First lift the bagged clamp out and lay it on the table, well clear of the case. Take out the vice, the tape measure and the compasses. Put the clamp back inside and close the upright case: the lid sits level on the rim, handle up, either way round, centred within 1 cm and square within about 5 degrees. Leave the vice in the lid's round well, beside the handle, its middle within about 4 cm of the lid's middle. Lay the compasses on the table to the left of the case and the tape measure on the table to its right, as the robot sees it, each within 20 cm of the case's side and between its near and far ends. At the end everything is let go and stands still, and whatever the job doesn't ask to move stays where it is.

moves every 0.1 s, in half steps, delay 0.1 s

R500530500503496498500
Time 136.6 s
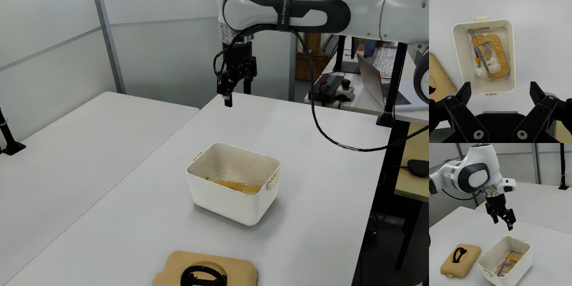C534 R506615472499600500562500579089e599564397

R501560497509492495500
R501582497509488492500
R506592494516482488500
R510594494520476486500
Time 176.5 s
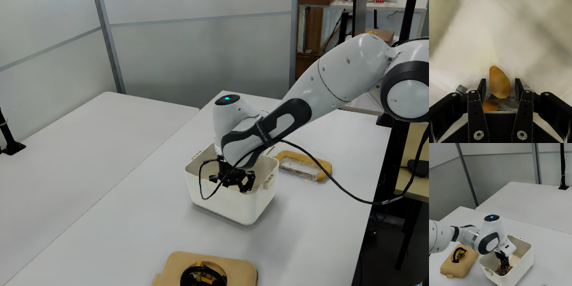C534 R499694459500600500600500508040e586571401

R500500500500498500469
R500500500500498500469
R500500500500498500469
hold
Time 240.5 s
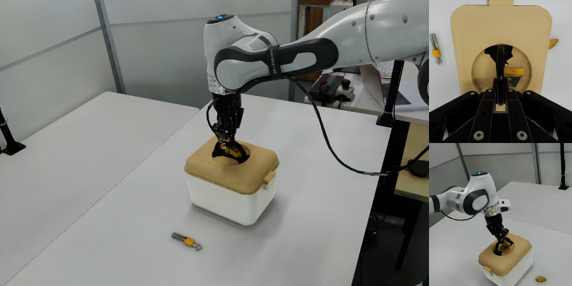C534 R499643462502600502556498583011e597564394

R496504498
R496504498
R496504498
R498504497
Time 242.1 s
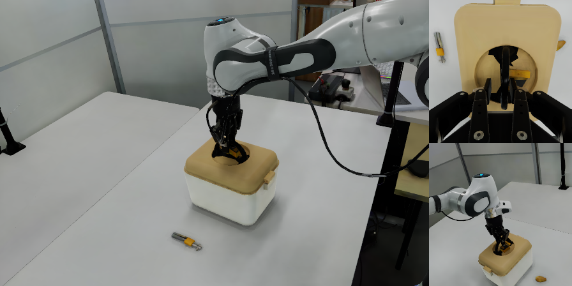C534 R497644461500600499554501584032e597564395

R512344505
R513374502
R513414502
R514452504
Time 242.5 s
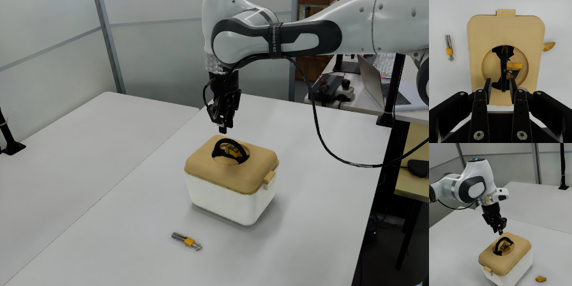C534 R496628461499600500554501584032e597564395

R515472503
R514476504
R512478505
R509484507
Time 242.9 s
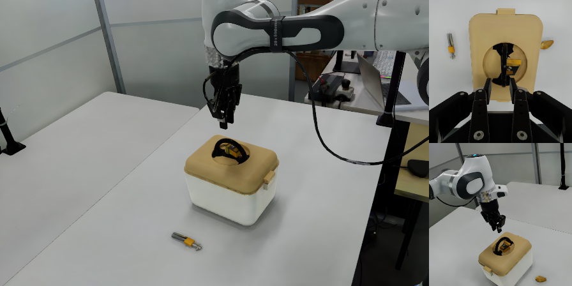C534 R497625461500600499554501584032e597564395

R505492509
R504498507
R503502505
R500502504
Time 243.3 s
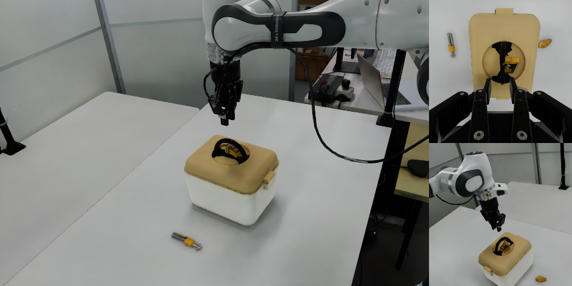C534 R498623461500600499555501584032e597564395

R500502504
hold
hold
hold
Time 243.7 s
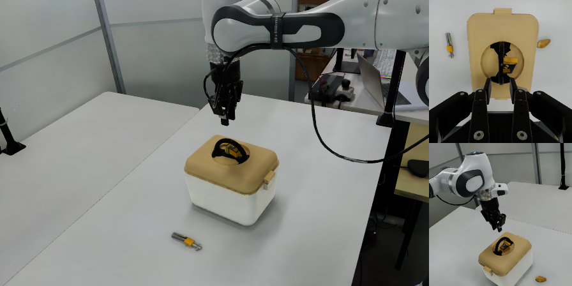C534 R498623462501600500555500584032e597564395

hold
hold
hold
hold
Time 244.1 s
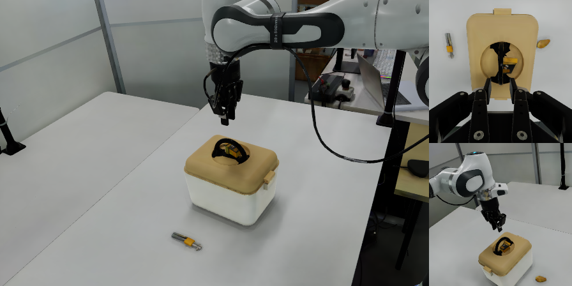C534 R498623462500600500555500584032e597564395

hold
hold
hold
hold
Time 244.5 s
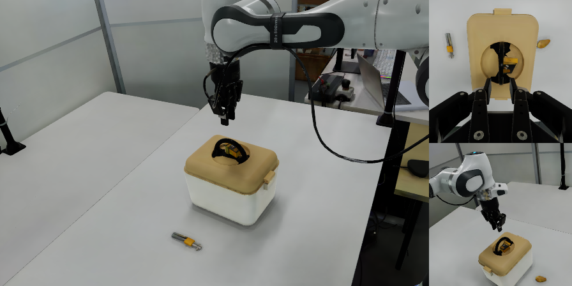C534 R498623462501600500555500584032e597564395

hold
hold
hold
hold
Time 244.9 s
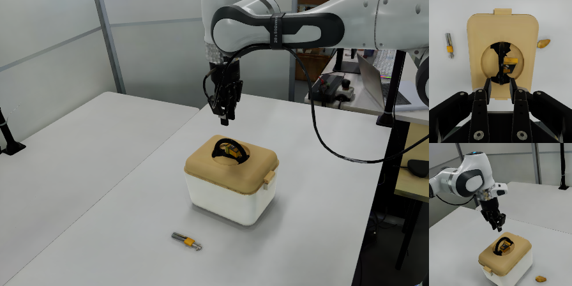C534 R498623462501600500555500584032e597564395

done
